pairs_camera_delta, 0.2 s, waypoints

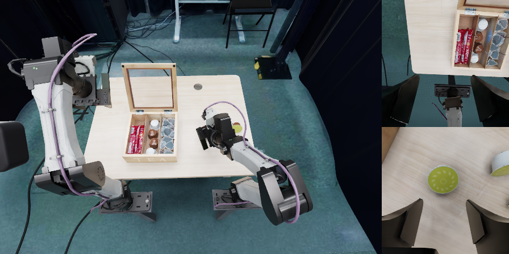R 84 47 915, -35 -20 92, 88 -41 24, 74. L -322 -76 677, -3 3 100, 100 -6 3, 87. Camera 866, 0 -50 -87

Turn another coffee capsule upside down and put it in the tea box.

R: position x=-9 y=-30 z=-15 rotation rx=+6.9 ry=-4.0 rz=+0.7 grip=-1 | L: position x=+0 y=+0 z=+0
